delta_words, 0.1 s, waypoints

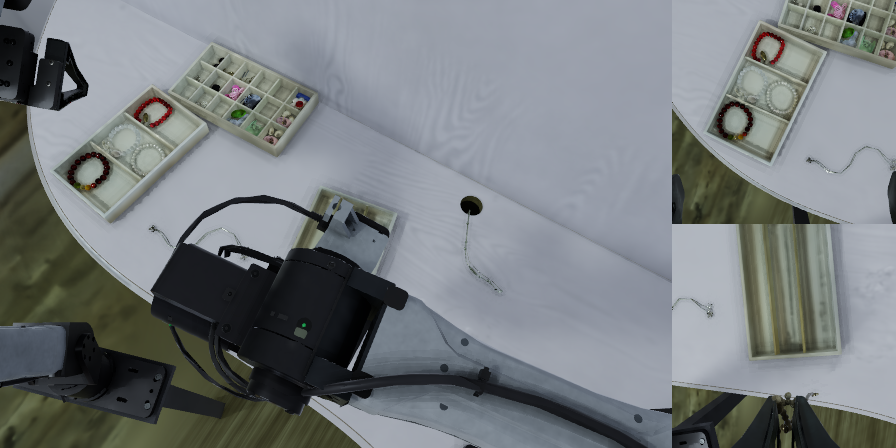R -22 506 138, 2 91 42, 88 18 -43, 10. L -330 434 366, 9 89 45, 98 1 -20, 98. Camera 736, 0 92 40, 100 0 0

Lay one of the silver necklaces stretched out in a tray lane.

R left 33 up 9 away 16 tipaway 6 ccw 6 tipright 6 close 10
